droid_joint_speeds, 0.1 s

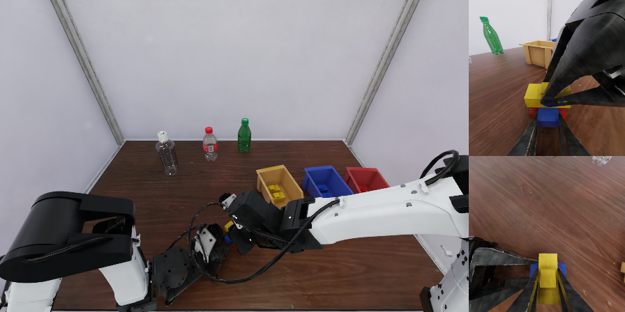R joints 67 106 64 -10 14 19, 215 4 60, 46 44 -77, 69 -72 -1, 25. L joints -72 124 27 84 -25 -6, 197 27 32, 67 -71 -21, -72 -69 1, 26. Camera -80 6 575, 77 0 -63, 0 -100 0

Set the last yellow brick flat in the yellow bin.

[0.01, -0.09, 0.13, -0.23, 0.01, 0.01, 1.00, 0.00, 0.00, 0.00, 0.01, -0.01, 0.00, 1.00]
